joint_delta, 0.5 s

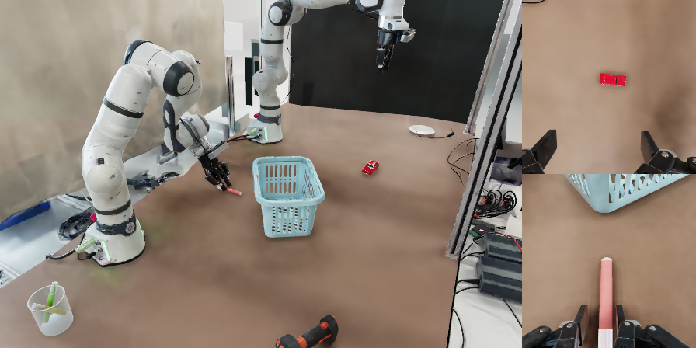R joints 53 29 39 -132 -76 123 150, 93 -38 22, 60 3 -80, 3 -100 -1, 34. L joints -4 2 -4 -90 0 92 -5, 566 463 458, 2 -1 -100, -3 -100 1, 88. Camera 882 -1126 857, -43 75 -50, 87 49 0

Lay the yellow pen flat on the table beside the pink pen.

R429293590449705509341499
